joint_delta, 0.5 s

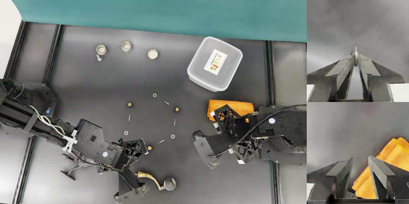R joints 9 -16 40 0 66 -23, -38 -220 119, 0 0 -100, 85 53 0, 19. L joints -19 18 13 0 58 43, -129 80 49, 0 0 -100, -48 88 0, 3. Camera -118 -21 722, 26 4 -96, 10 -99 -1

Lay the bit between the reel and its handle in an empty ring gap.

R500500500500500500501 L556528483498493335497
